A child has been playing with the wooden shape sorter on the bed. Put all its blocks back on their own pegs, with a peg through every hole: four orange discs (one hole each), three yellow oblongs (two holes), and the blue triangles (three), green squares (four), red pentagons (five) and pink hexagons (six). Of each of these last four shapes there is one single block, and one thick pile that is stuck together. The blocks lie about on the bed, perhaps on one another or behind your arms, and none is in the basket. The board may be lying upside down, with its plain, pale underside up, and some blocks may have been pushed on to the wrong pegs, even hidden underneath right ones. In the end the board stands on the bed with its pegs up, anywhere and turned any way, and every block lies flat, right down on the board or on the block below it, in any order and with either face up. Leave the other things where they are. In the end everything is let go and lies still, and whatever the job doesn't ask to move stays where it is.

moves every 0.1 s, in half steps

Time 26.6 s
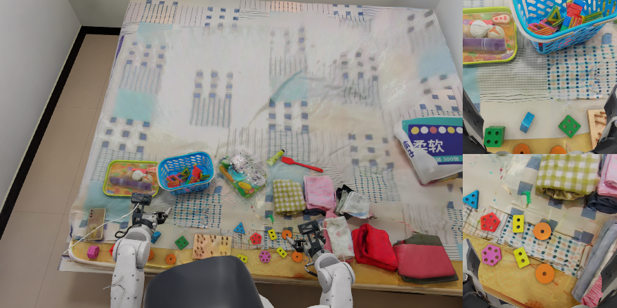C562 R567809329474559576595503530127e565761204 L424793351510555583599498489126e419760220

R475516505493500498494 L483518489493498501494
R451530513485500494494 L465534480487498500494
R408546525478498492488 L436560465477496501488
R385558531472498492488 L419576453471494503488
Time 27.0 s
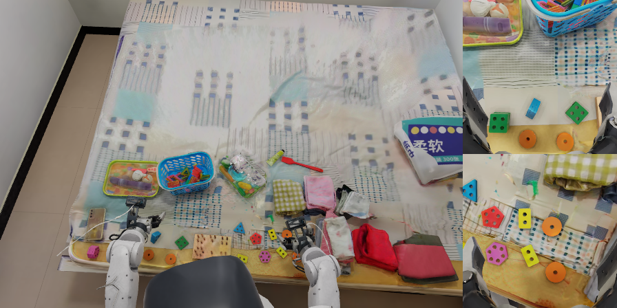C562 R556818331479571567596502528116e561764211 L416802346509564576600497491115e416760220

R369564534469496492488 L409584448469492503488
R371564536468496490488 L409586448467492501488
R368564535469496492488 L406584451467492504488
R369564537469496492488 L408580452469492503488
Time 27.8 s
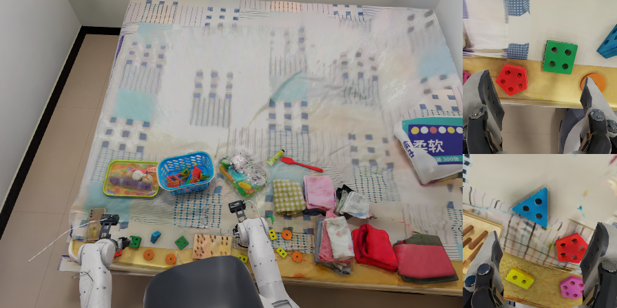C562 R511845342491595530596500529082e537770248 L380836324500592539600499502081e403758227

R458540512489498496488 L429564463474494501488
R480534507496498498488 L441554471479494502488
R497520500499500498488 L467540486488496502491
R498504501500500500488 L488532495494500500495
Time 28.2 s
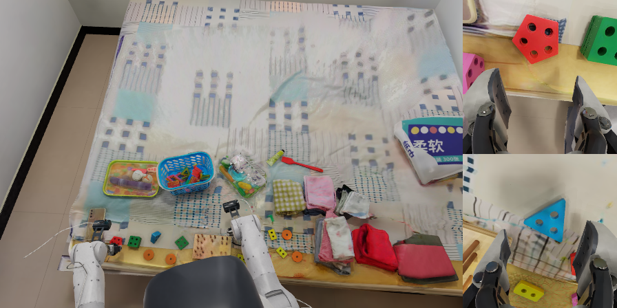C562 R507851343492596526595500530066e534768254 L370847319498596528600500506066e399756234

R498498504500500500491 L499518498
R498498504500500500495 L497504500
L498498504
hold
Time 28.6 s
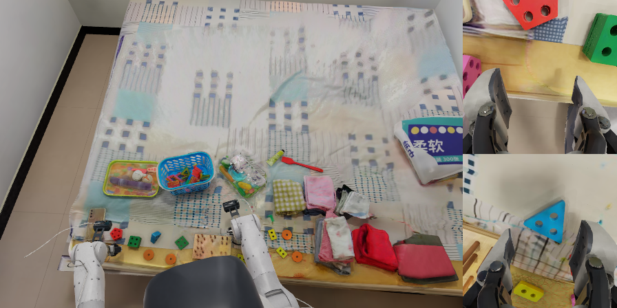C562 R507850343492596526595500530059e534768255 L370848319499596527600500506065e399756235

hold
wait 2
R503518497 L495496522506500500500
R505534496502504499500 L492492543508500501500
R503538495 L489488564511502501500
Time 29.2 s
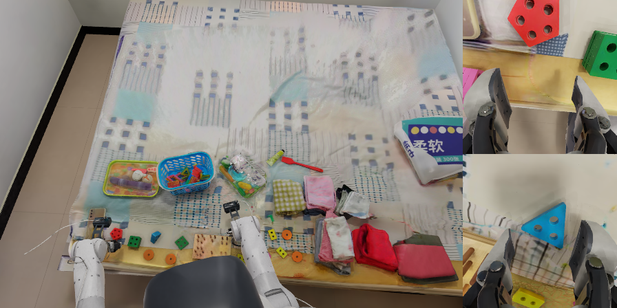C562 R507855343493596527596499528059e534768255 L369847325498595531600500505065e399756239

R500532497 L489486577516502500500
R500516500500500500494 L490492563514502501500
R501506502500500500494 L492498546508502501500
R500500503500500500488 L497510524
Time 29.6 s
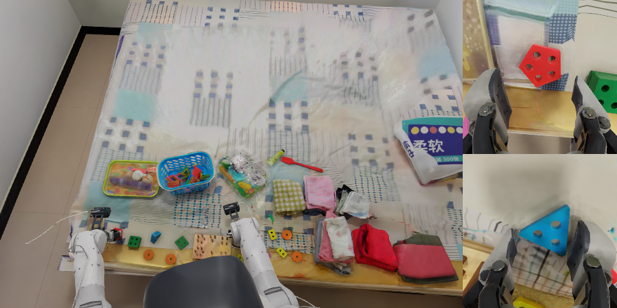C562 R507858343493596527596499528053e534768256 L367846336499592539600500504065e398754247

R501500502500500500488 L497516513
R500480500500500500488 L501512502
R500460500500500500488 L502504499
R496446501501496502494
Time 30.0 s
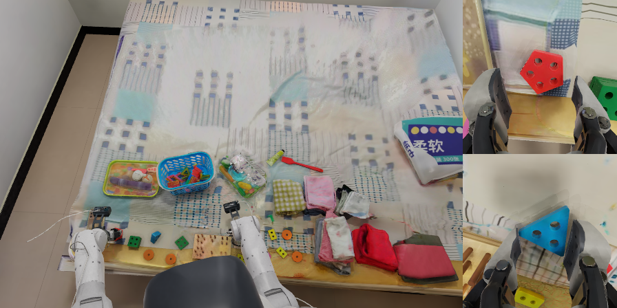C562 R507852343493596526596499528046e534768255 L367848337498592539600500504065e398753249

R489446496501492502494
R474452491503474500494
R460456484503456500504
R451460476500446500500
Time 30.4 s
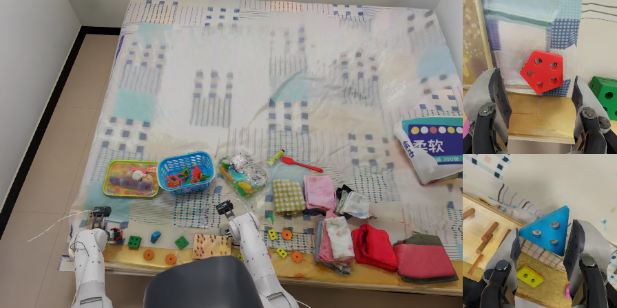C562 R501843340486596524587500550046e535769253 L367848337498592539600500504065e398753249

R447460474500444500500
R444476477502442499500
R444488480503440500500
R445498475500440500500
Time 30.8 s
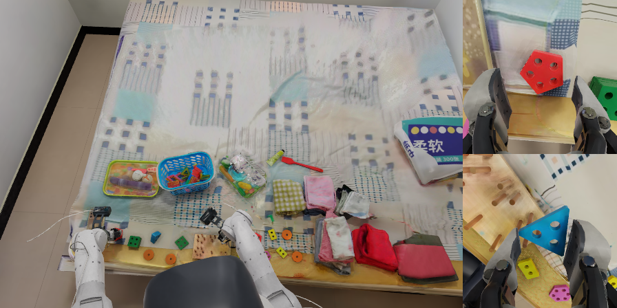C562 R489839335478596516558500582046e537769255 L367848337499592539600500504065e398753249

R445500475500440500500
R448500478500442500500
R452500480500446500500
R463504484502458499500
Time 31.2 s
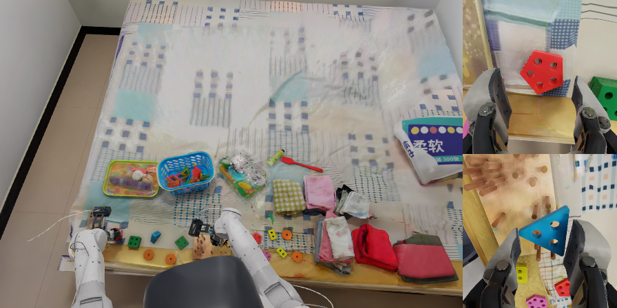C562 R479839330473596506522500598046e537767261 L367848337499592539600500504065e398753249

R470506486502466499500e519488539
R484516490500482500500e524490535
R501524502502494496500
R502518499
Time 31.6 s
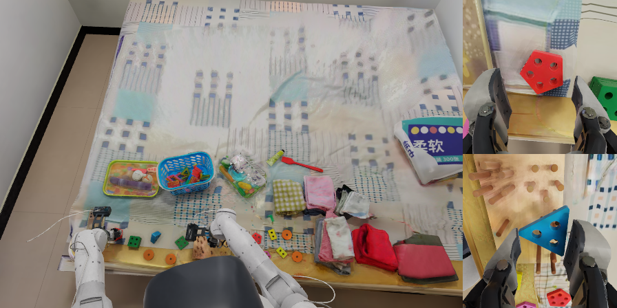C562 R476842329473596503511500599046e539766265 L367848337499592539600500504065e398753249

R500506497
hold
hold
R503502503500496500500 L500518500
R508502506500494500500 L501536502500498500500
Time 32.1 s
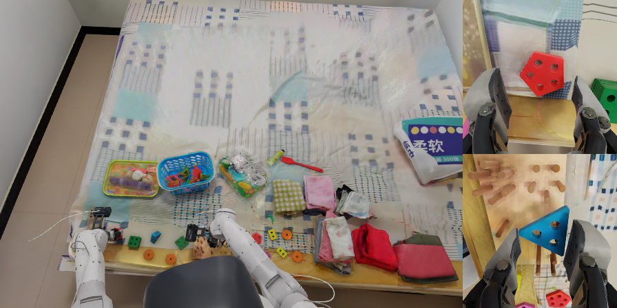C562 R476842329473596503510500600046e539765266 L367849337499592539600500504065e398753250

R512504508 L503540500
R508506504e521494519 L501532502
R506508500e523494518 L498516501500500500494
R507508502 L498504501500500500494
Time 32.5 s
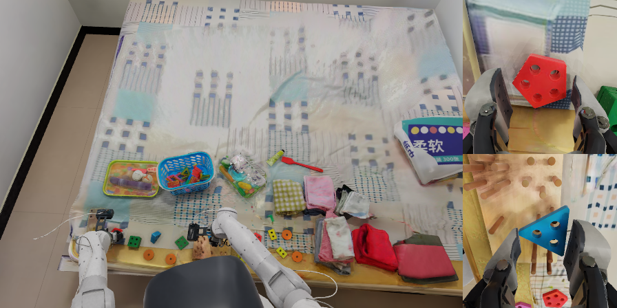C562 R477843330473596502509500600046e542764269 L367856337499592539600500504063e398752256

R502506499 L497498503501500502488
R502508499 L497498503501500502488
R502508499e513494512 L497500500498500501488
R504508499e514494514 L499500498498500501488
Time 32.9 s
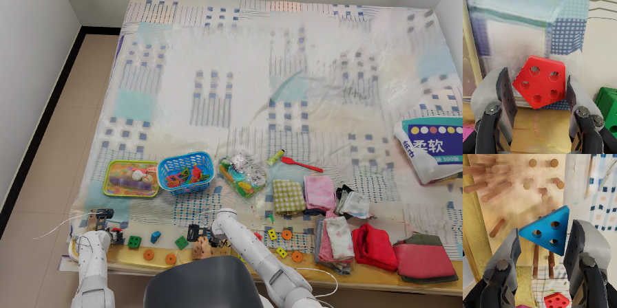C562 R477844330473596502509500600046e543764270 L367855337499592539600500504052e398752256

R505510503 L499500498498500501494
R501510502 L497500500500500500494
R500506500 L497500500500500500494
L497500500500500500504
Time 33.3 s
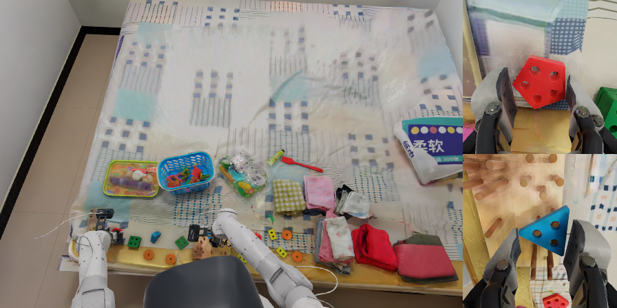C562 R478846330473596502508500600046e544763271 L368855338499592539600500504052e398752256

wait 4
R500520500
R500542500
R503544497
R503534497
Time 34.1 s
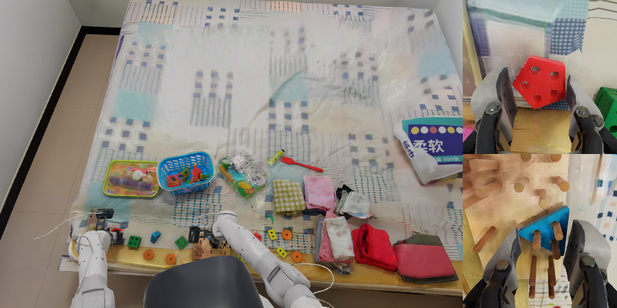C562 R477852330473596502508500600046e542762273 L368855338499592539600499504052e398752255

R500518500500500500514 L502474499
R502506499500500500511 L507448499
R501500502500500500507 L537436503503508503500
Re506494510 L565438500504516502500
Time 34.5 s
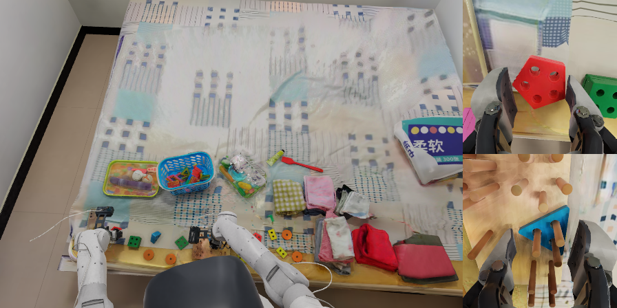C562 R477854330473596502508500600056e541762273 L370847337498592538600501502052e399754248

R503470500e519500505 L610452497503524497500
R506442500 L630462496502528499500
R500426500 L648472496502530499500
R502426496 L647478494502530499500
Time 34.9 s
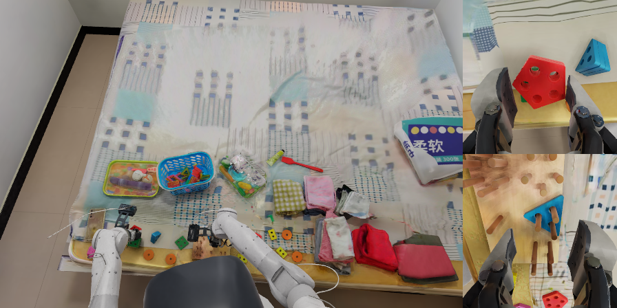C562 R478842330474596502508500600056e547763272 L397839336507592538598500482052e405758237

R524454485501506504494 L647486494502530499500
R541480474501512507494 L647492494502532499500
R575502450499520508488e592518438 L650494492500532500500
R592506438501524510488e609512419 L648494490500532500500
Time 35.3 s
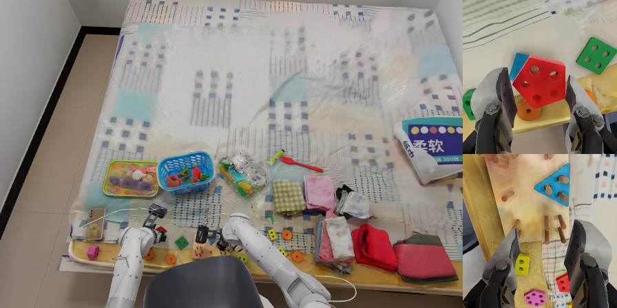C562 R486838325469595506517500599048e557766265 L422838334513592536593501463052e411760235

R599522435502522509492 L651494493500530497500
R589532435501522510500 L648494493500530497500
R579540444501518507500 L638490496502530499500
R569542452501516507500 L627492495502528499500
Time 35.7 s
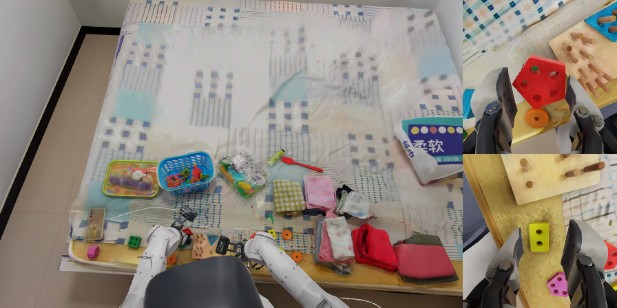C562 R505845313464592513533499594040e576765248 L453837332522592532582501443052e419761238

R542536470500510503500 L595496498502520499500
R524534482 L571500500502514499500
R508518494 L537512500500508500500
R504510492 L520520502
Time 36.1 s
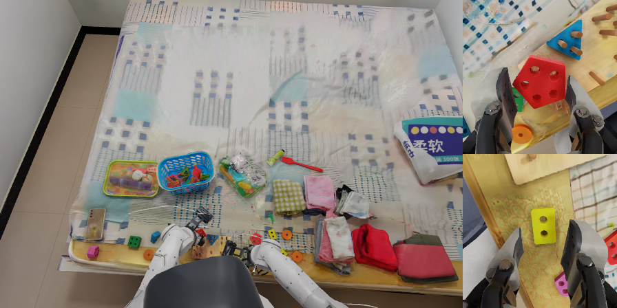C562 R509850310464592514536499593040e579764244 L464839331524592530577501436052e424761241

R499502496 L505514503
R500502497 L505502503
R500502497 L505496503
R502502496 L505496503
L505496503
L505496503
L505496503
L505496503
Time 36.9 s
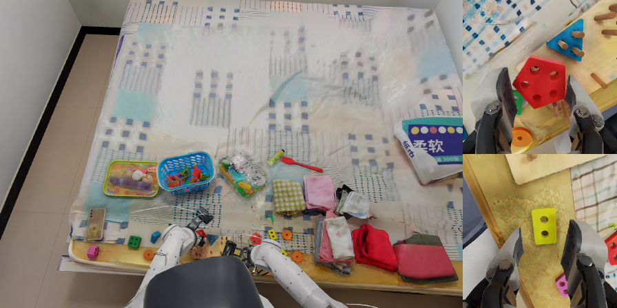C562 R509850310464592514536500593040e579764244 L465840331524592529576500435052e424761241

L503496503
L503496503
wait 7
R501518502498494501500 L496504498500498500500
R504534502498488501500 L492508494500496500500
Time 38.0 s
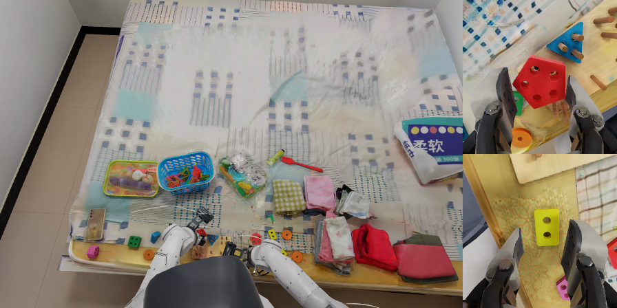C562 R509852310463592512533501594040e579764245 L465840332524592530577501436052e424761241

R507538505502492499500 L494510492
R501532504 L494510492
R498518501500500500494 L493510495
R500506503500502500494 L493512495
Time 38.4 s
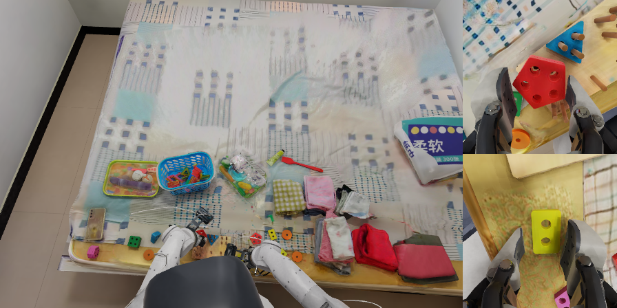C562 R510857310463592512531500595038e577765246 L465841332524592531577500437052e424761241

R498500504500502500488 L493512495
R498500504500500500488 L493512495
R498500504500500500488 L496510498
R498500504500500500488 L497512500
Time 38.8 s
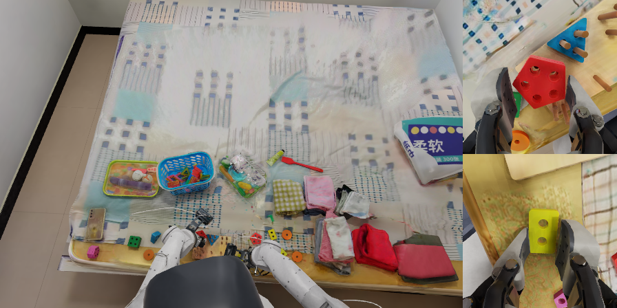C562 R510857310463592512531500595027e577765246 L464843331524592530578500437052e424761241

R500500503500500500494 L498508501
R500500503500500500494
R500500503500500500494
R500500503500500500504
L499520498
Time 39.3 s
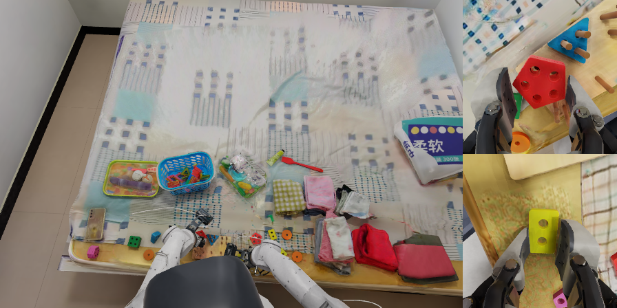C562 R510857310463592512531500595026e577765247 L464844331524592530578501437052e424761242

L499542498
L499544496
L500536497
L502518499500500500514
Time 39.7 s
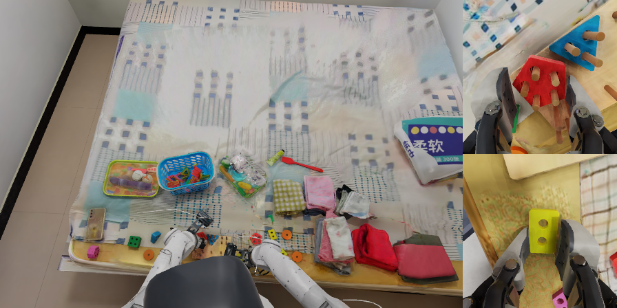C562 R510857310463592512531500595026e577765247 L464851331524592530578501437054e425761244

L500506497500500500511
L499500498500500500507
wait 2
L497502497
L497474497
